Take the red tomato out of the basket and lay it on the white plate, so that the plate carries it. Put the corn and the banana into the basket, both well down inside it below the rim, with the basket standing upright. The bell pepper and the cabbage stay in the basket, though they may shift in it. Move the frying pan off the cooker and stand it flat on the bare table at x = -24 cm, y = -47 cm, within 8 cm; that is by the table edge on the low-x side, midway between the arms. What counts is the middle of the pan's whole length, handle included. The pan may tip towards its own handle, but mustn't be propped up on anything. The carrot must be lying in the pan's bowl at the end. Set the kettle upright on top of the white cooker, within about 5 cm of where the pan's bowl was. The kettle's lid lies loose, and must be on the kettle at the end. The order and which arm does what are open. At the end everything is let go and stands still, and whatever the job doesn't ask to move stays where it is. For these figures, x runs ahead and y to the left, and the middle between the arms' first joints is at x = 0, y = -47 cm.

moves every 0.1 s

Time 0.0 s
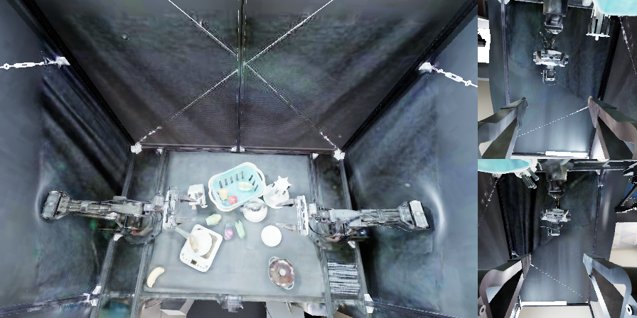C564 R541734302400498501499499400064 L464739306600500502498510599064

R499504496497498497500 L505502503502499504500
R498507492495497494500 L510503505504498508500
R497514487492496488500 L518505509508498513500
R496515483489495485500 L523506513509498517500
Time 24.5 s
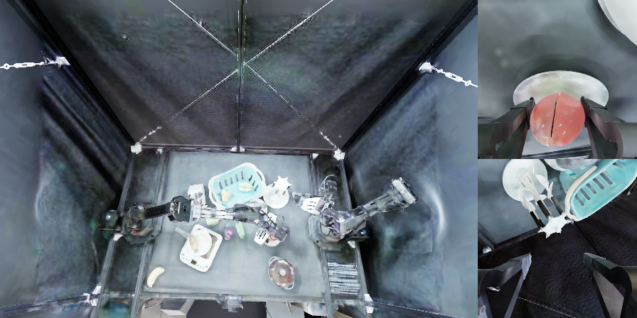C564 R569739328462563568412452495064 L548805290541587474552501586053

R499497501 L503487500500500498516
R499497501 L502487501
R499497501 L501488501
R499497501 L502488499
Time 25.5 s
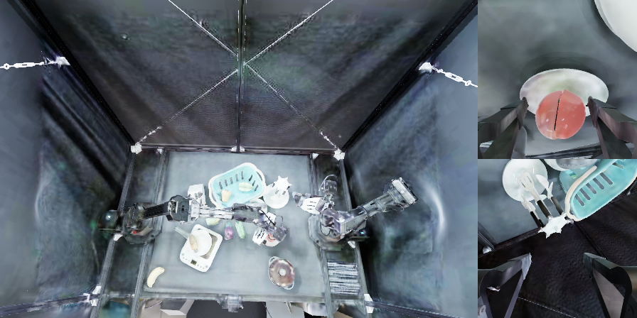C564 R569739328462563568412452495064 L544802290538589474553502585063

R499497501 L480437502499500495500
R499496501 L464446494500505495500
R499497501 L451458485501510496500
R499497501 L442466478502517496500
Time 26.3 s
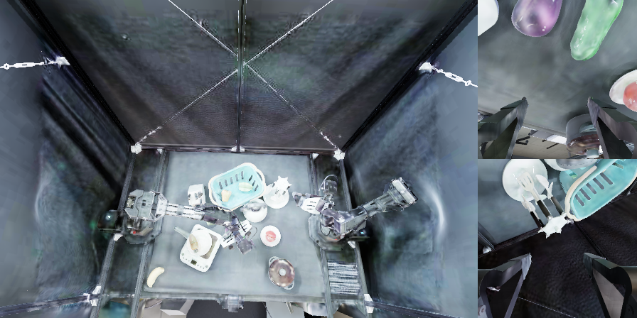C564 R569739328462563568412452495064 L506789279526590466583497556063

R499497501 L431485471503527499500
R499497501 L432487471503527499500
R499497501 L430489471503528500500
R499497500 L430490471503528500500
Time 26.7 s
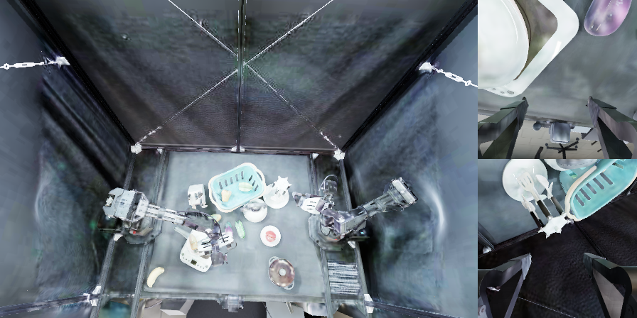C564 R569739328462563568412452495064 L483787270513592463597496524063

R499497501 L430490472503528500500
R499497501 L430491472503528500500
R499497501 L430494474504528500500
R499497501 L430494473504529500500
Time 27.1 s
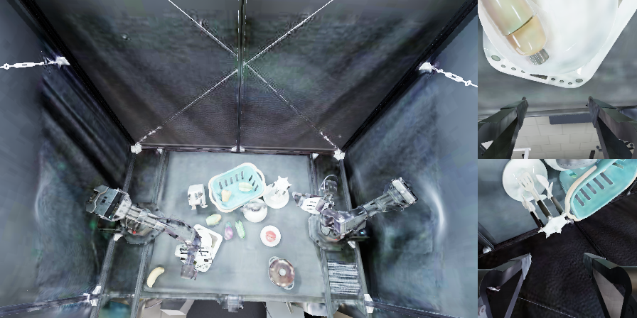C564 R569739328462563568412452495064 L459786260499594466599497489063

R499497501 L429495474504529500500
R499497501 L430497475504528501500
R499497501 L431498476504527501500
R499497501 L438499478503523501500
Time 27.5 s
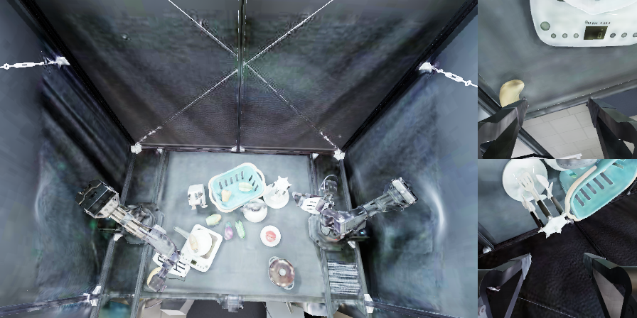C564 R569739328462563568412452495064 L435785251488596473590499456063

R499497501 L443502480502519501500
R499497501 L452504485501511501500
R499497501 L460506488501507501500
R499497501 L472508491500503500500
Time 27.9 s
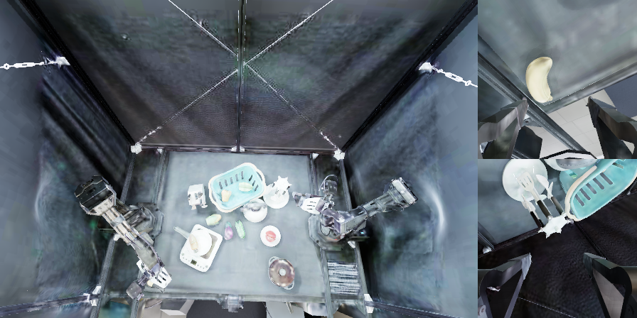C564 R569739328462563568412452495064 L420787246484596478582501442063

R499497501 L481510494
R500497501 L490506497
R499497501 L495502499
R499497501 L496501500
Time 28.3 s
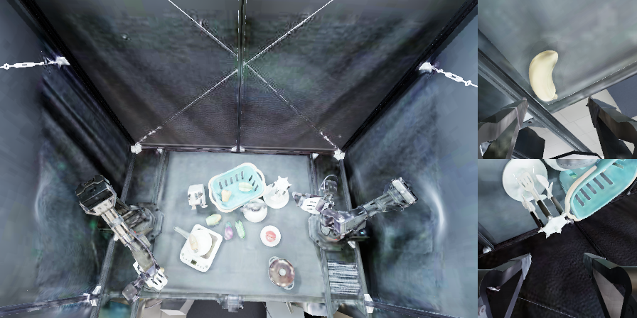C564 R569739328462563568412452495064 L417789245484596478581500442063

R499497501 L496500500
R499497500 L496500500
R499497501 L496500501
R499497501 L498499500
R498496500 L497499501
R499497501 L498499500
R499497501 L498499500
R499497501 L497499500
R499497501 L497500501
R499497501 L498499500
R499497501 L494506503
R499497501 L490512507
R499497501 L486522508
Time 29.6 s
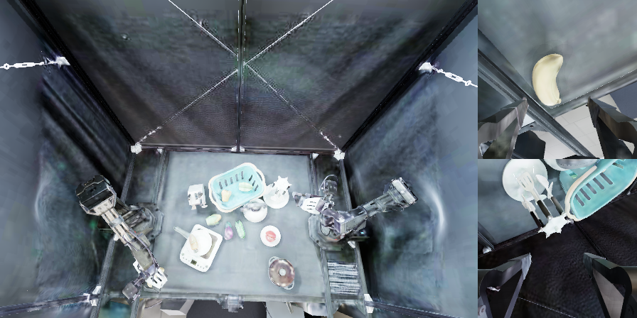C564 R569739328462563568412452495064 L415793246484596478582500443063

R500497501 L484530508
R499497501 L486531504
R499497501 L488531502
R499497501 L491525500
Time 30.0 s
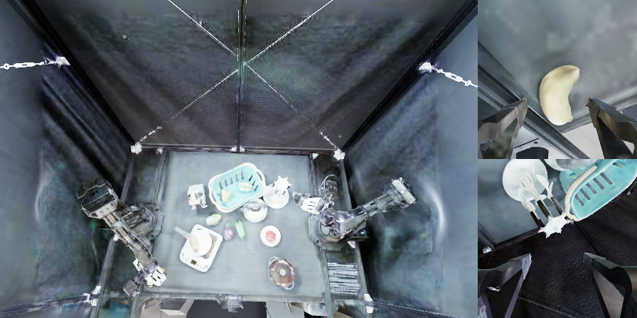C564 R569739328462563568412452495064 L412802247485596477582499442063

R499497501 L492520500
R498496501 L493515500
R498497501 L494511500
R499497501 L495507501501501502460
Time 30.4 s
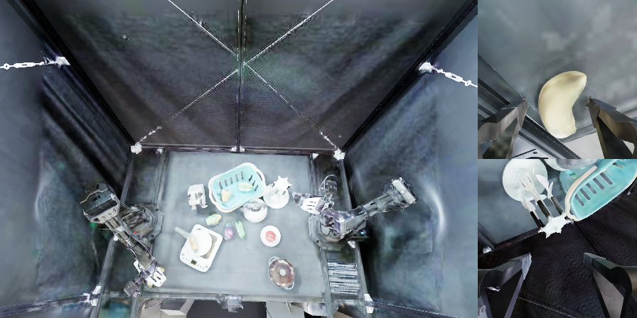C564 R569739328462563568412452495064 L411807246485596477582499442056

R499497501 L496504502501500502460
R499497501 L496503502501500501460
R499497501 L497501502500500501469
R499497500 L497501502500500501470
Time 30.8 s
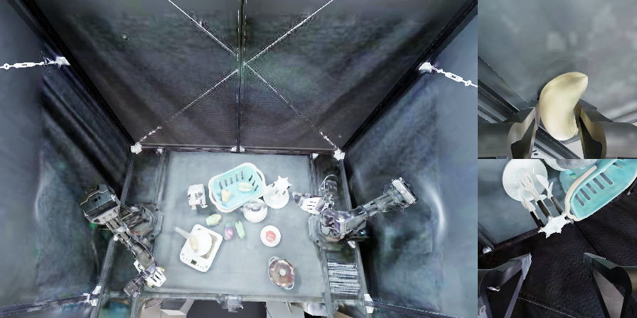C564 R569739328462563568412452495064 L410807246484596477581500442031

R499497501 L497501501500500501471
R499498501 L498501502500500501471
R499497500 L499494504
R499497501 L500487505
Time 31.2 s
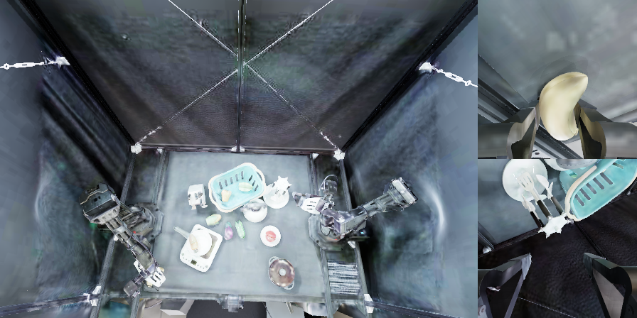C564 R569739328462563568412452495064 L410807247483596478581500441030

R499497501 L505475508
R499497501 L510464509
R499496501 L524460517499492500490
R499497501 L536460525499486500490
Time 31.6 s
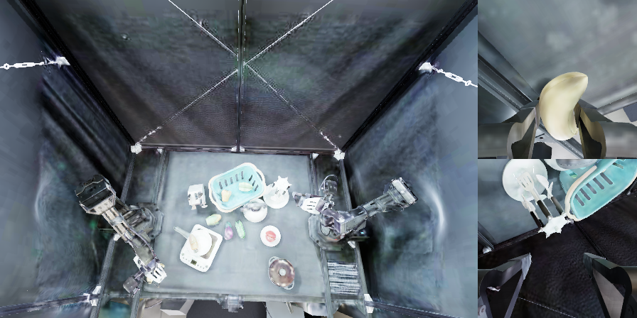C564 R569739328462563568412452495064 L414796252483596478583501444030

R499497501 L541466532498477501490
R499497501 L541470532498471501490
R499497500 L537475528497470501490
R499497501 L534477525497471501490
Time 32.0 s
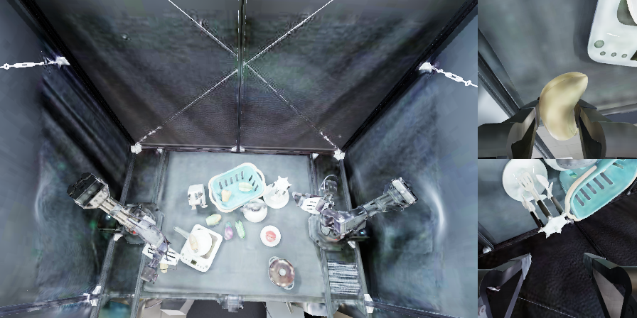C564 R569739328462563568412452495064 L427787262490596472596502473030

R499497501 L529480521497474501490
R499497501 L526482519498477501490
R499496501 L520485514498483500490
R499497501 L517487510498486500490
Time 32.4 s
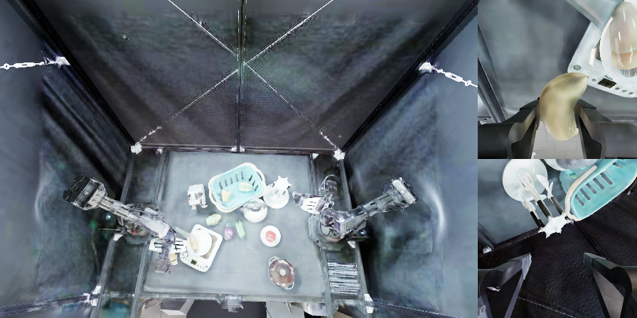C564 R569739328462563568412452495064 L435783269496595470600503498030

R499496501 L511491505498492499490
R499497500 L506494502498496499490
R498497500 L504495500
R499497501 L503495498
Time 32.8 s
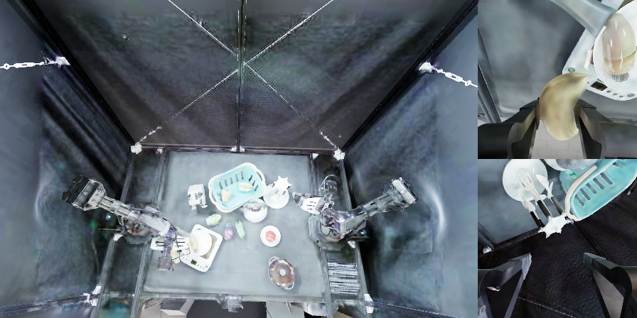C564 R569739328462563568412452495064 L436782270498595469600503502030

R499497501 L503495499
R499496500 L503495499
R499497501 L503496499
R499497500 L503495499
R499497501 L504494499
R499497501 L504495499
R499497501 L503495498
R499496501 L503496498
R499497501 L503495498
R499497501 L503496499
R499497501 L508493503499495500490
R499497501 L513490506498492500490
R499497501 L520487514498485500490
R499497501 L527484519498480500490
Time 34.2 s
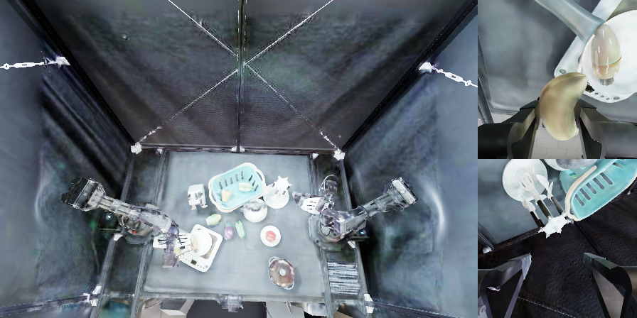C564 R569739328462563568412452495064 L441779273501595468599503514030

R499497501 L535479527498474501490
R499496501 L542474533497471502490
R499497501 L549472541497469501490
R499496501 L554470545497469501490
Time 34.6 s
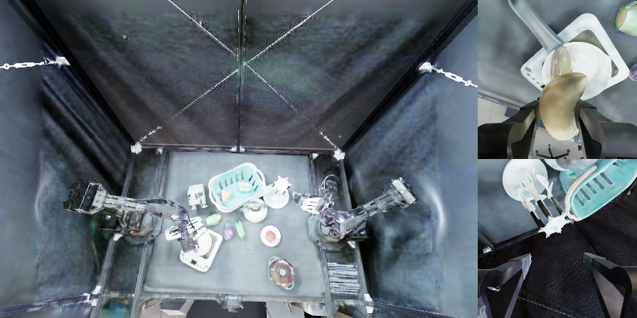C564 R569739328462563568412452495064 L455772285511594469588506547030

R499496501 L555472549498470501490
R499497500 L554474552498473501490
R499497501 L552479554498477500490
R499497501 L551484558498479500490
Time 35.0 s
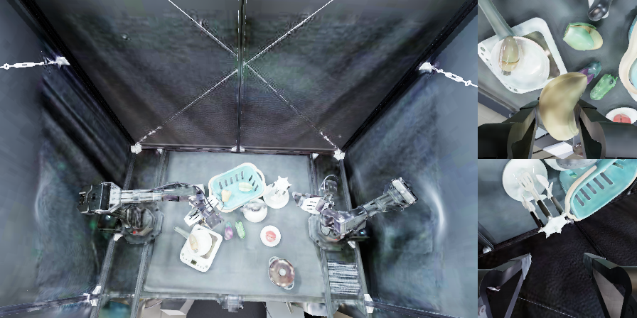C564 R569739328462563568412452495064 L474765302518594472569508572030

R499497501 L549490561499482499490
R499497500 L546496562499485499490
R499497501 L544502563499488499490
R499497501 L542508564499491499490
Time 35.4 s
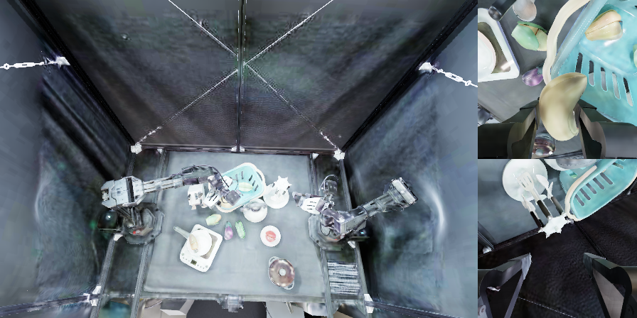C564 R569739328462563568412452495064 L490766323521594474556510582030

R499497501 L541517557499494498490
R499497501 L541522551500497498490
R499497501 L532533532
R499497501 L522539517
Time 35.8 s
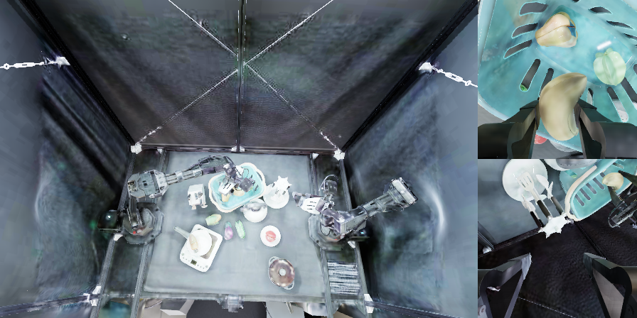C564 R569739328462563568412452495064 L502779338521594475553511584030

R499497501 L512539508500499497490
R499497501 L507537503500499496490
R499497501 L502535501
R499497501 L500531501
